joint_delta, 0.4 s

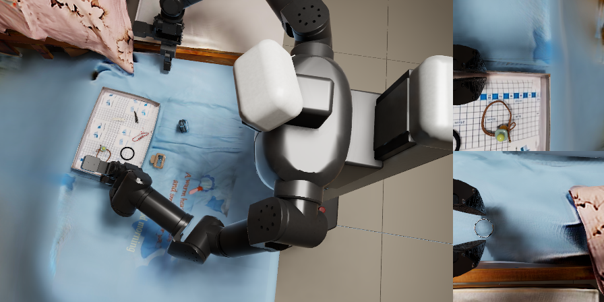R joints -74 -57 91 -74 -112 54 -24, 483 -374 98, 18 3 -98, 3 -100 -3, 37. L joints -39 15 -35 -70 56 47 35, 634 122 88, 64 -4 -77, -7 -100 -1, 3. Camera 137 279 1263, 4 -26 -96, -99 -16 0

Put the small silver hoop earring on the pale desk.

R502502502505506495506501 L500500500500500500500497
